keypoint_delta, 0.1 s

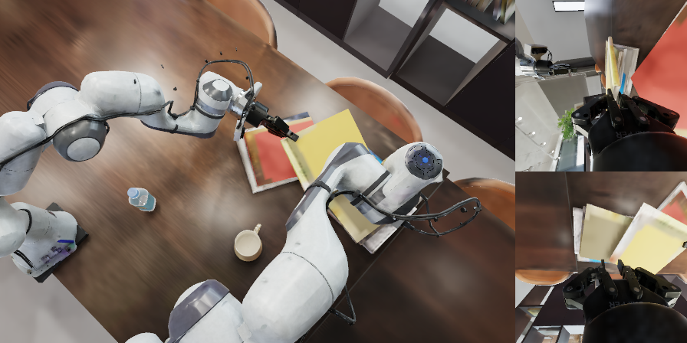R 339 926 272, 12 98 16, -77 -1 64, 34. L 115 1040 454, 85 17 -50, -8 98 20, 13. Camera 1198, 0 95 31, 100 0 0

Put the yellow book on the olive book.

R500500500496500503503500497 L539496424510495520509520525
